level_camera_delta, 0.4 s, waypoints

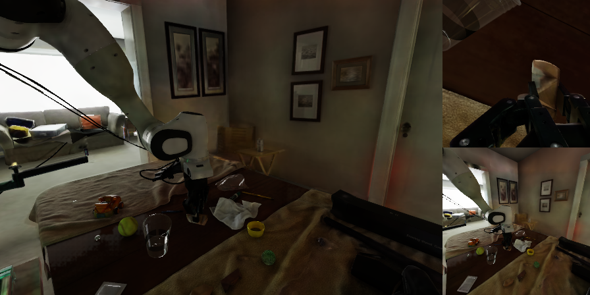R -85 408 638, 0 100 1, 39 -1 92, 25. Camera 487, 0 26 97, 100 2 0

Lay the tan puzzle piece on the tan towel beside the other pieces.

R547504378498436500475
